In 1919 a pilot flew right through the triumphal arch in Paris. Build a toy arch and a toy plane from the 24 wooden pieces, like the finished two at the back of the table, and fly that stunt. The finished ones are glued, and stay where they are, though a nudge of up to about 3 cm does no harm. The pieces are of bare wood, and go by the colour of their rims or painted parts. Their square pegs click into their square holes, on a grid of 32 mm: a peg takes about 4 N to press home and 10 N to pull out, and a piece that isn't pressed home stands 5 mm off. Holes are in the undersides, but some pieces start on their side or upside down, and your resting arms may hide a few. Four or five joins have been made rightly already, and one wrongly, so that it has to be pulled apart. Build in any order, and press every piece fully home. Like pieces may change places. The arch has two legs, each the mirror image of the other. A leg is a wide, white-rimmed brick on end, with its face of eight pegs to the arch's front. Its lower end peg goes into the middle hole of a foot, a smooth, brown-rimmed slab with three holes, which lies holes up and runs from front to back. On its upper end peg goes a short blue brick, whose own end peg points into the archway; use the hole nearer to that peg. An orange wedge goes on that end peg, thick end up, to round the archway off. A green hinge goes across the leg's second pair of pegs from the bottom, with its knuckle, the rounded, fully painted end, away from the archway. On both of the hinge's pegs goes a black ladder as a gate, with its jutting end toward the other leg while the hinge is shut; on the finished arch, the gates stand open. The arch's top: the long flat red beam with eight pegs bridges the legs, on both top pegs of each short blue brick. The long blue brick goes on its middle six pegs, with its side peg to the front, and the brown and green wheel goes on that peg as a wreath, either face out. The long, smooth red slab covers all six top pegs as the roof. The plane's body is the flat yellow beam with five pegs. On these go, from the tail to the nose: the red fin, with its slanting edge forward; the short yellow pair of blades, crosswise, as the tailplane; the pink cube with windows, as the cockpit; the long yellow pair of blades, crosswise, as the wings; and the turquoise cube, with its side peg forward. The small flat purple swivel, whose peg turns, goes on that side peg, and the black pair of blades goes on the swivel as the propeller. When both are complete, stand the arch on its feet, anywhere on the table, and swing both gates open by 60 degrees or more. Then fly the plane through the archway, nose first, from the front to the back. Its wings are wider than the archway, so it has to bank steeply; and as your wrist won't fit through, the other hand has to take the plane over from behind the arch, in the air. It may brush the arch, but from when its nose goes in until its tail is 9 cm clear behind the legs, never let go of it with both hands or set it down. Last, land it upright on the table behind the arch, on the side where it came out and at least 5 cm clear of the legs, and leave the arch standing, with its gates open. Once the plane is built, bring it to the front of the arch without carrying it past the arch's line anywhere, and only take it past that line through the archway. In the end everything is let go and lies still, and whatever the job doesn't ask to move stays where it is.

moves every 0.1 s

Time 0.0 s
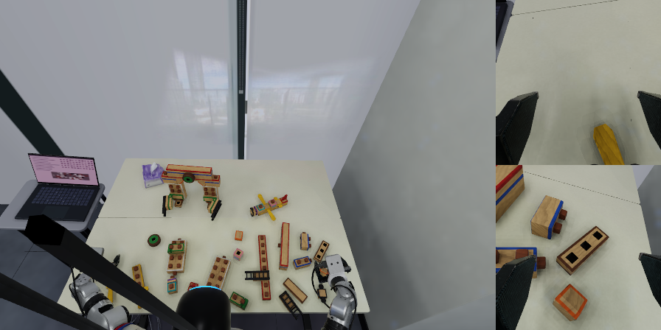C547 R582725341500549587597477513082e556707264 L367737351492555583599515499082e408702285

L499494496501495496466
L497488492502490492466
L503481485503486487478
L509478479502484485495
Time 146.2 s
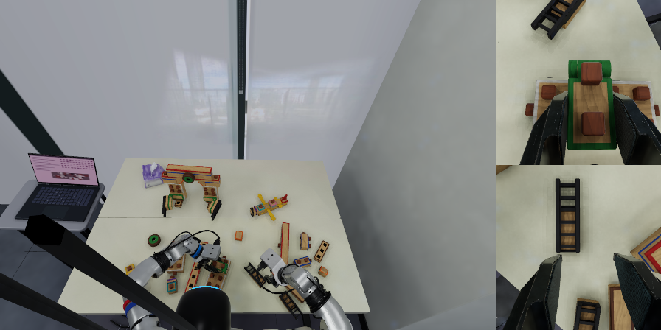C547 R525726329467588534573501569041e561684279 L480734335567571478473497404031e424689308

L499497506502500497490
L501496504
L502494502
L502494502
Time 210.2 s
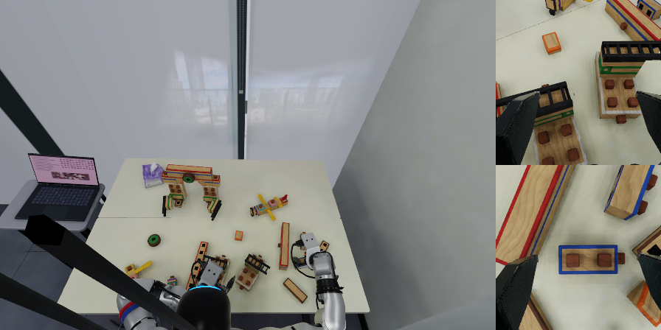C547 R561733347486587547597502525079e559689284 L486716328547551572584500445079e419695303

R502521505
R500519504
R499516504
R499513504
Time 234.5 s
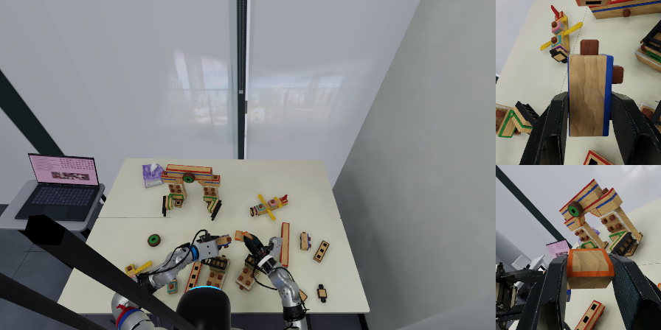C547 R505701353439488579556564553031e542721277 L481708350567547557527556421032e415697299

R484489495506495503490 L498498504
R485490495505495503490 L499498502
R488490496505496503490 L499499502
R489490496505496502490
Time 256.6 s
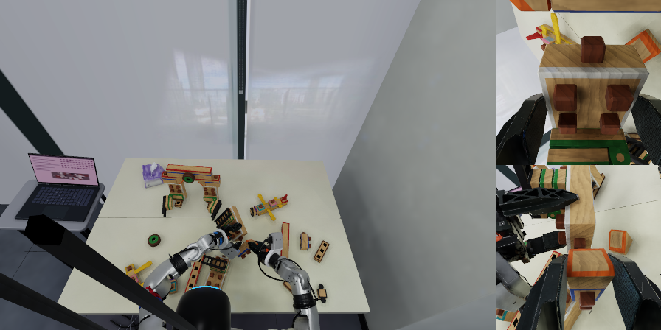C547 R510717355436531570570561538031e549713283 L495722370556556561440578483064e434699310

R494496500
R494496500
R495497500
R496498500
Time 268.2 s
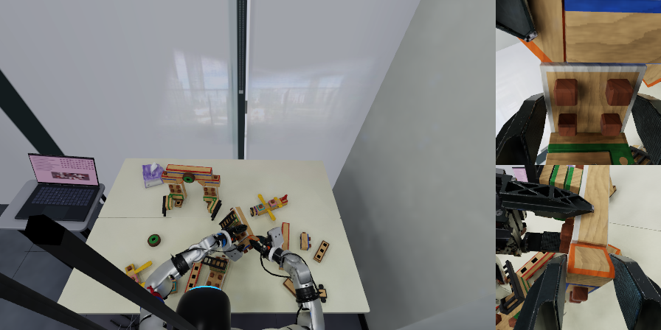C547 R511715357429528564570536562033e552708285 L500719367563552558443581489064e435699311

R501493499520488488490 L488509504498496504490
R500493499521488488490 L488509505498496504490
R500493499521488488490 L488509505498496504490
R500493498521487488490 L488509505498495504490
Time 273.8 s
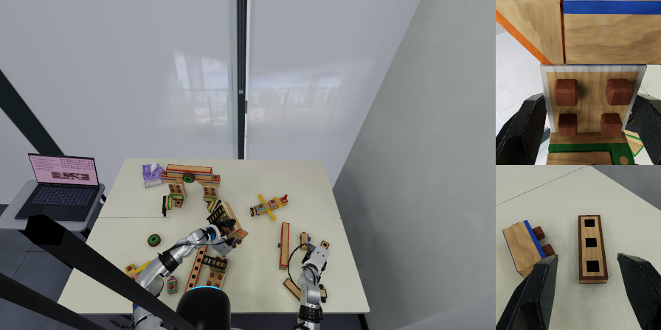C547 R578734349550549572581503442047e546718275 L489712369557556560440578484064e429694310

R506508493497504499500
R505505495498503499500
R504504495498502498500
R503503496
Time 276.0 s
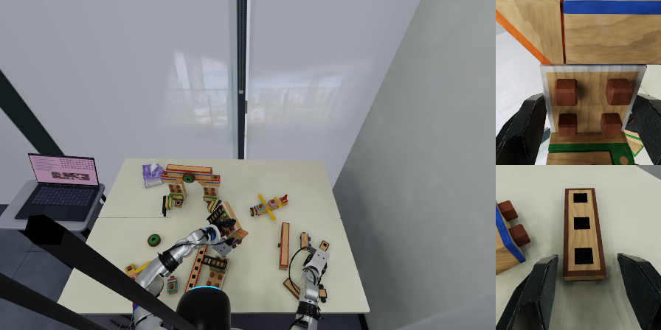C547 R582747350551553568580500440047e545718277 L489712369557556560440578484064e429694310

R502506506
R501505505
R500502504501499500460
R499500503501499500460
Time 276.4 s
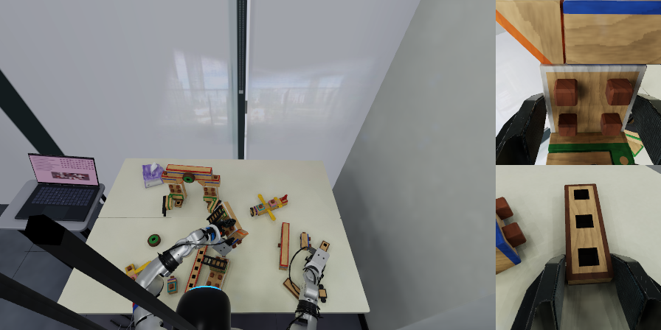C547 R583748351551552568580500440033e545718278 L489712369557556560440578484064e429694310

R499499503501499500466
R499499502501500500470
R499499502501500500470
R499499502500500500470
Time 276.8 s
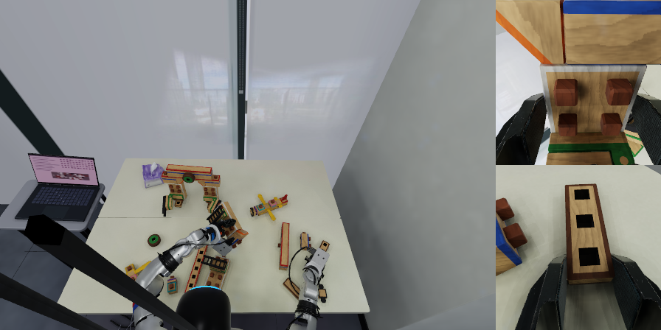C547 R583748351551552569580500441031e545718278 L489712369557556560440578484064e429694310

R499499502
hold
hold
hold
R501494500 L505501491495503497490
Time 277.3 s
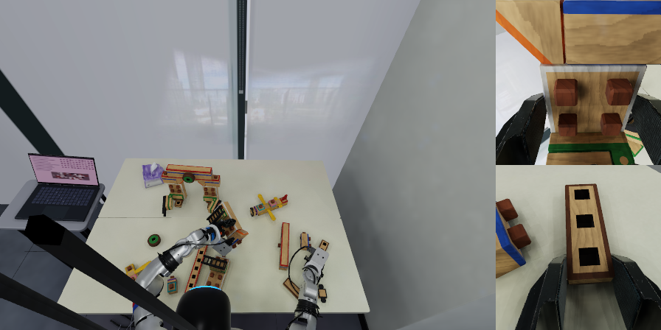C547 R582748352550552569581501441031e545718279 L489712369557556560440578484064e429694310

R501488500 L510502481489505493490
R500478501501499500490 L515503472485508490490
R500470502 L517504467483510489490
R499465509505496496490 L516502467483511489490
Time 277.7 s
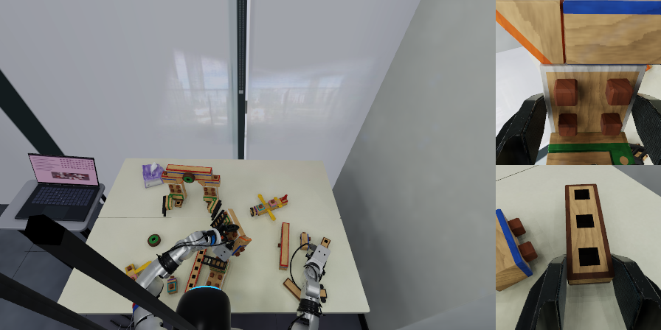C547 R582742352550552569581499441031e546717279 L493713361566558548446580476064e429695309

R498464516507494492490 L515500467484511489490
R498470516507494492490 L511500475488508492490
R496470520509492490490 L511498473488509491490
R495468523511491488490 L512497470487511489490
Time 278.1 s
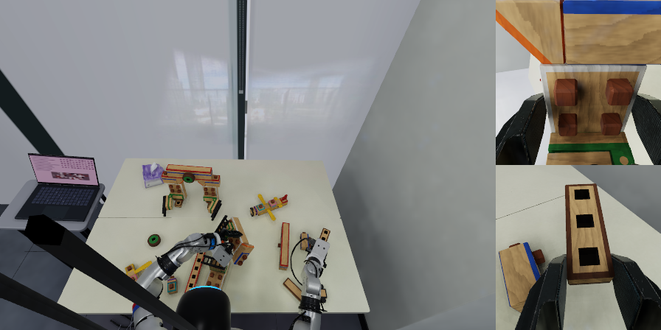C547 R581732358549541577585496448031e548715280 L497712351577556530453582467064e428697308

R491466526513489485490 L513494464485513487490
R489468523513489485490 L512491464485514486490
R485471520512488484490 L511488464485515486490
R483470520512487484490 L509487466486515485490
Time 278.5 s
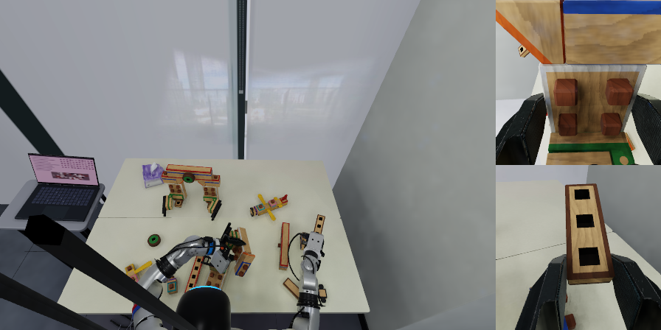C547 R578723366543523587590490458031e548714282 L501710341587549511459582461064e427700307

R479472518511486484490 L508488472487514484490
R477474516511486485490 L506490479487514483490
R473477513510485485490 L504494487491510488490
R472478511510485485490 L501497493495505493490
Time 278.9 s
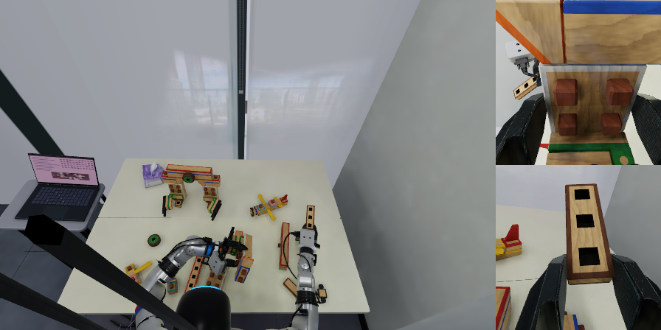C547 R568714372528504596594476474031e548714284 L503706334594533493467583455064e429703307

R469480509509484485490 L500500496498502498490
R468482507509484485490 L501501496
R466484505508483485490 L501501496
R465487503507483486490 L501500496
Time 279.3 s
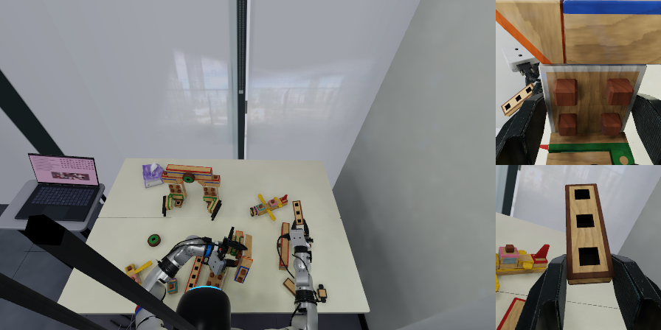C547 R557709374508492599592462490031e548713284 L503706334594533492467583455064e429703307

R463490501507483486490 L501500496
R463492499506483486490 L501501497
R463495496506483486490 L501501498
R463497494505482486490
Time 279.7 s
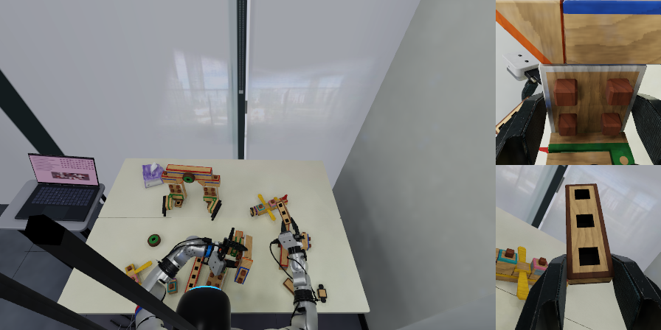C547 R544708374485487598585447506031e548713285 L503706333594532491468583455064e429703306

R463500492504482487490
R464503491503482487490
R465506489503482487490
R466508487502483486490
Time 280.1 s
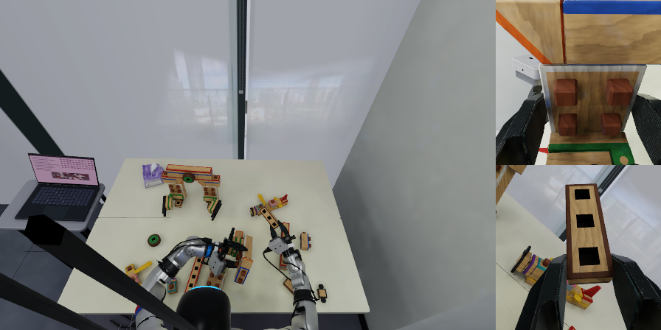C547 R531710371462489592572434521031e548713285 L503706333594532491468583455064e429703306

R468511485501483486490
R470512483501483486490
R480508488501488492490
R486510488500490492490
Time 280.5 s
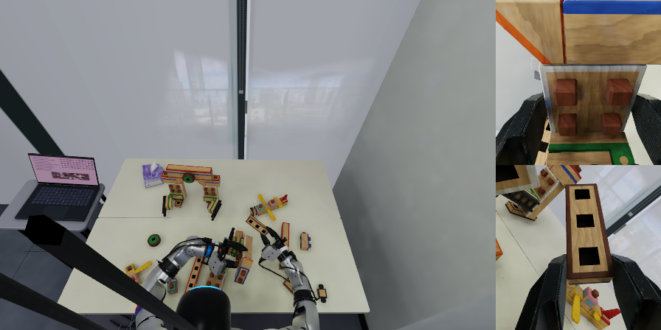C547 R521714366445495583557424533031e549712285 L503706333594532491468583455064e429703306

R488511489499491492490
R487511488499491492490
R493508492499495495490
R497506493499496496490
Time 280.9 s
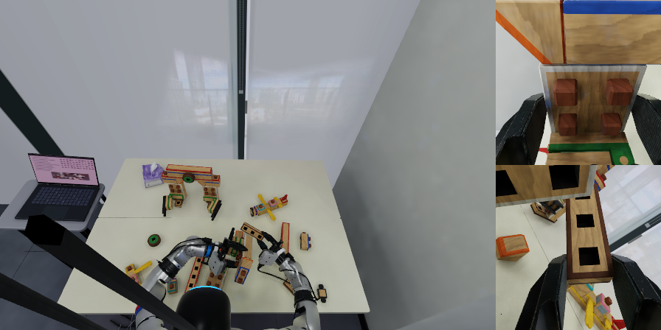C547 R517718363437502578546420539031e549712284 L503706333594532491468583455064e429703306

R498506493499496496490
R497505492499496496490
R498506493499497496490
R499505494499497497490
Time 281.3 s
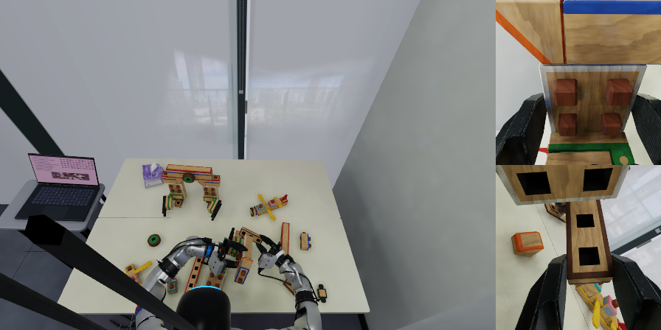C547 R515721360434507574539418543031e550711284 L503706333594532491468583455064e429703306

R498504495500497497490
R499504494500497497490
R501503496
R502501498
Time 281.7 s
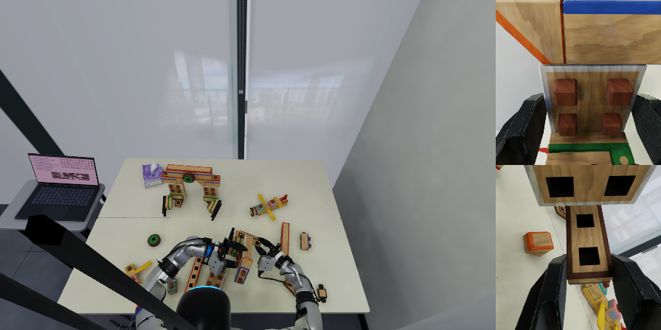C547 R514723358431510572534417544031e550711284 L503706333594532491468583455064e429703306

R502499500
R502498500
R502498500
R502498500
R502497501
R502497501
R502497501
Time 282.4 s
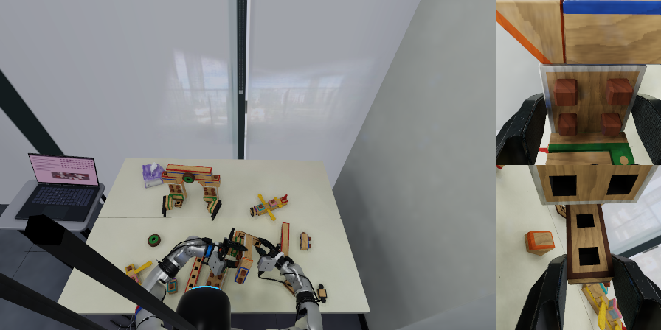C547 R514723358431510572534417544031e550711283 L503706333594532491468583455064e429703306

R501498501
hold
hold
hold
R498500501500498501490
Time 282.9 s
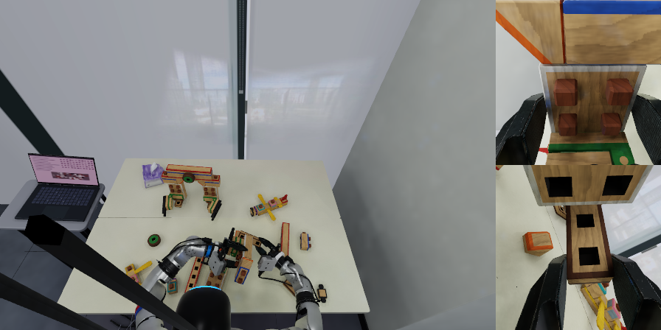C547 R515722358431509572535417544031e550711284 L503706333594532491468583455064e429703306

R495499501500495502490
R491499501501492503490
R489500500501491504490
R490501500501492504490
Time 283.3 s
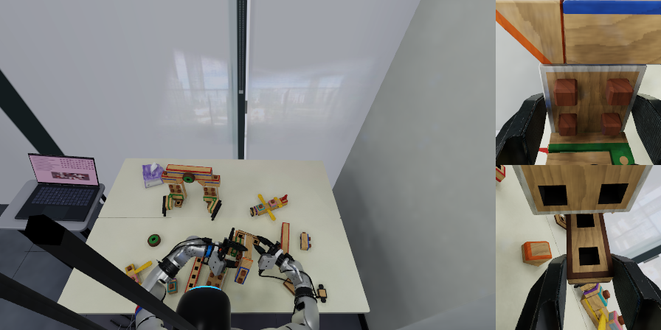C547 R513721359427506568534418545031e548711287 L503706333594532491468583455064e429703306

R493501498500495502490
R495501497500497501490
R497500497
R497500497
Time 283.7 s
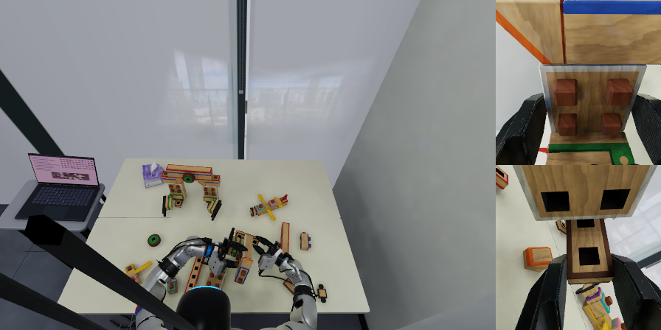C547 R512721359424504565535418546031e547711289 L503706333594532491468583455064e429703306

R497501497
R498501498
hold
hold
R498501501
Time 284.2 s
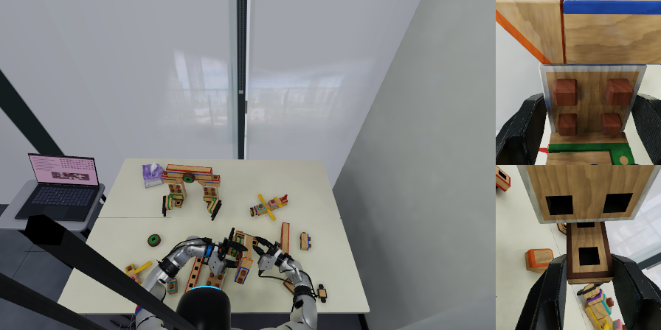C547 R511721358423504564534418546031e547711289 L503706333594532491467583455064e429703306

R499502502
R499501501
R498500499
R497500498
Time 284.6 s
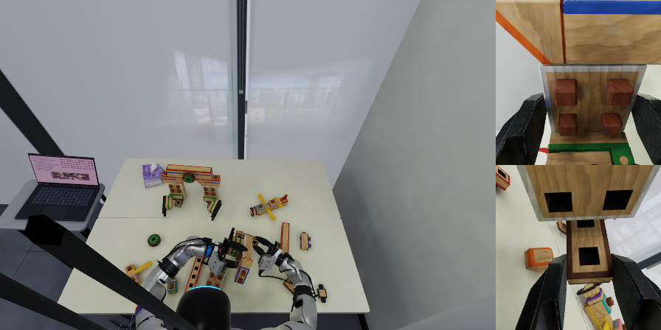C547 R511721358423504564534418546031e547711289 L503706333594532491467583455064e429703306

R497500498
R499500499
hold
hold
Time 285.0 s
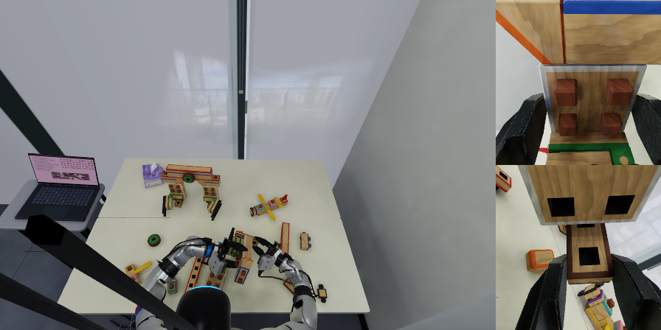C547 R511721358423504564534418546031e547711289 L503706333594532491467583455064e429703306

hold
R500499499
R500499498500499499490
R500498498
R500498499
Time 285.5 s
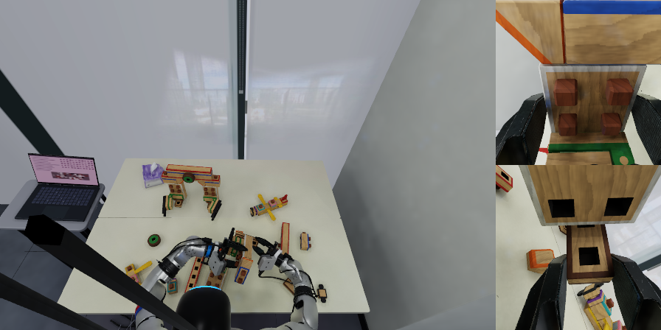C547 R511721358423505564533418546031e548711288 L503706333594532491467583455064e429703306

R499499499
R500500499
hold
R500499499
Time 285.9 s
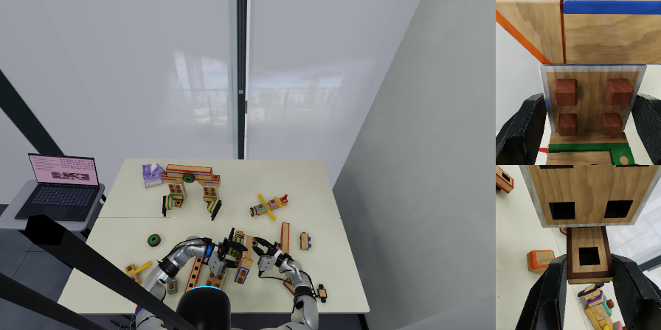C547 R511721357423505563533418546031e548711288 L503706333594532491467583455064e429703306

hold
hold
R500500499
R501500499
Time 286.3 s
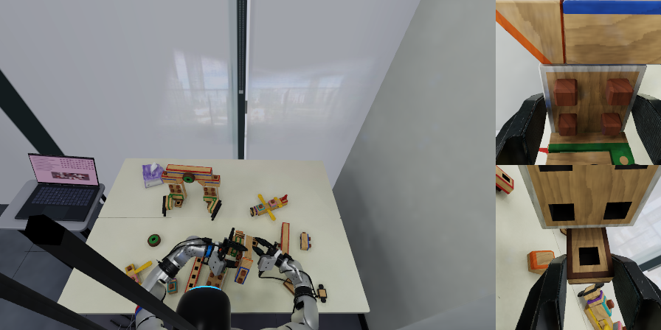C547 R511721357423505563533418547031e548711288 L503706333594532491467583455064e429703306

R500499499
hold
hold
R500500499
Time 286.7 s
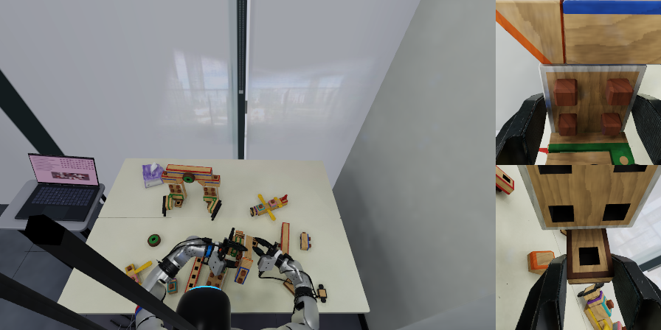C547 R511720357423505563533418546031e548711288 L503706333594532491467583455064e429703306

R500499498
R500499498
hold
hold
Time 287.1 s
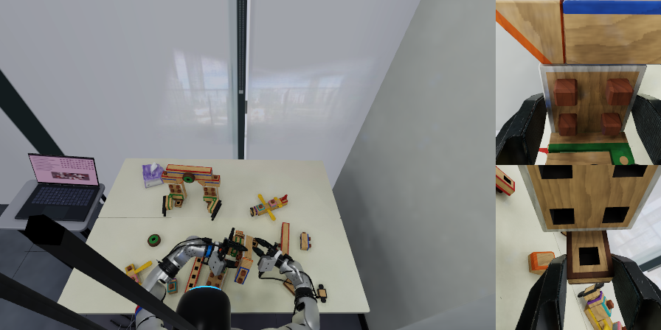C547 R511720356423505563533418547031e549711287 L503706333594532491467583455064e429703306

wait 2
R500498498 L499501501
R499497495 L499502502499499501490
R498496495500499500490 L499503503
R497496496 L498505506499497502490
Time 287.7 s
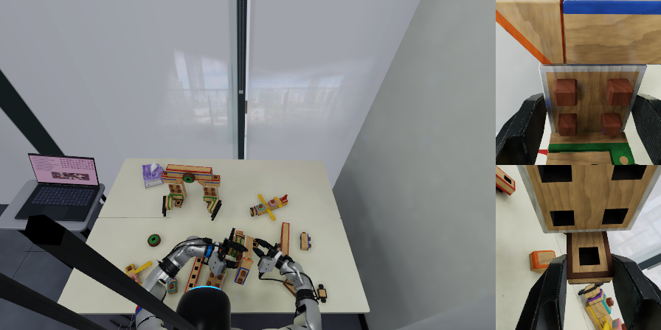C547 R511720356424506564533418547031e550710285 L503706333594532490467583455064e430703306

R496495497502497501490 L496506508499496503490
R495495496502497501490 L496507508499496503490
R495496496502497501490 L496507507499496503490
R495496497502497501490 L496506507499496503490
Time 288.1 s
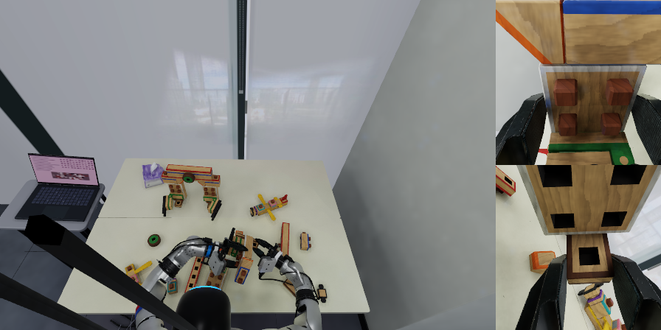C547 R511720356423506564533418547031e550710285 L503706333594531490468583455064e430703307

R496496497502498501490 L496506507499496503490
R496497497502498501490 L496506506500497503490
R496497498 L496506506500497503490
R497497498 L497505505500498502490
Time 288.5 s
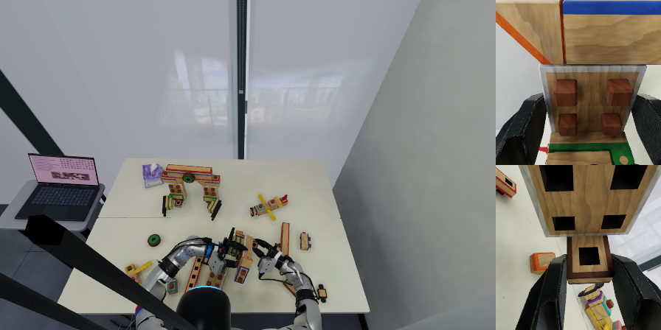C547 R511720355423505564533418547031e550710285 L503706334594532491468583454064e429703307

R497497498 L497505504499498502490
R498497499 L498504504
R498497499 L498504503
R498497499 L498503503
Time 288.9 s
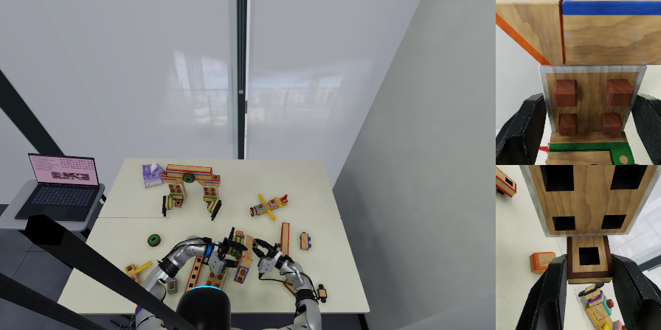C547 R511720355423505564533418547031e550710285 L503706334594532491468583454064e429703307

R498497499 L499503503
R498497499 L499503503
R498497499 L498503502
R498498499 L499504502
R498498499 L499504502
R498498499 L499503502
R498498499 L499503502
R498498499 L499504502
R500500500500500500490 L500501500500500500490
R502502501499501499490 L501499499
R502502501
R501502501
R501502501
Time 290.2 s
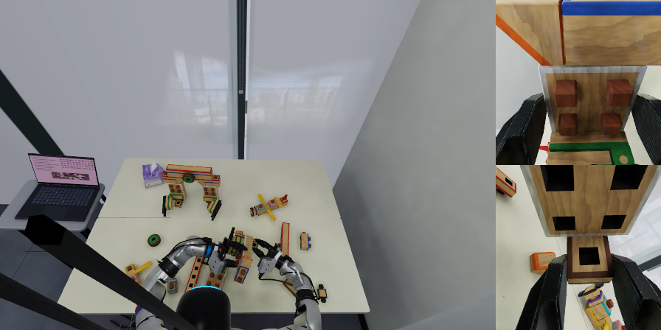C547 R511720355423505564533418547031e550710285 L503706334594533492467583455064e429703307

R501501500
R501501501
R501502501
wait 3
R501501500
R500500499
